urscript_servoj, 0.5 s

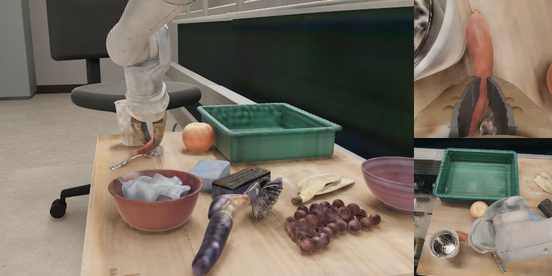R joints 1 57 72 103 -73 45 35, 448 244 16, 14 39 -91, 92 -39 -2, 23. Camera 272 -769 288, 29 92 -25, 95 -30 0
servoj([0.0252, 0.9988, 1.2540, 1.7914, -1.2742, 0.7919, 0.6105])
rq_move(215)

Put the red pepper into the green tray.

servoj([0.0088, 0.9416, 1.2634, 1.7782, -1.1818, 0.8049, 0.5471])
rq_move(224)
